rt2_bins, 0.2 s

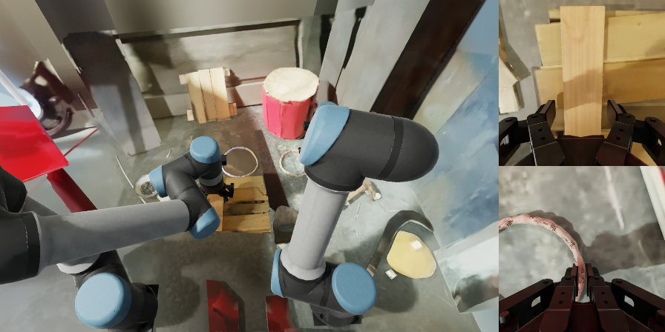R 531 -332 20, 0 1 -100, 0 -100 -1, 8. L 322 56 102, 1 0 -100, -4 -100 0, 60. Camera -116 -34 946, 56 -3 -83, -5 -100 1

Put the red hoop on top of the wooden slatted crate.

0 128 128 129 129 128 129 255 128 130 150 127 129 128 1
